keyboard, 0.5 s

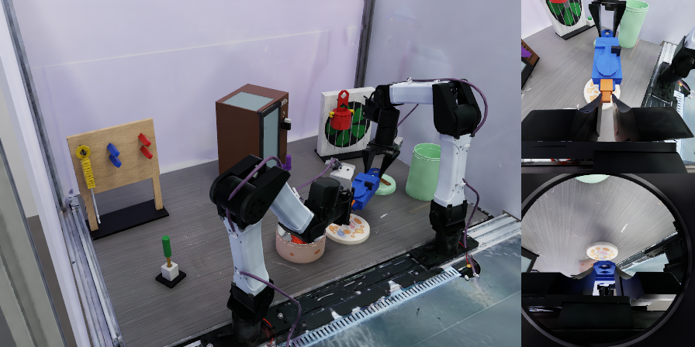R 344 724 1184, -13 96 -24, 85 -2 -53, 38. L 231 724 1008, 53 19 82, 84 -3 -54, 16. Camera 853, 0 52 85, 100 0 0

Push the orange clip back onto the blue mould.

R> a1 s1 x38 L> x16
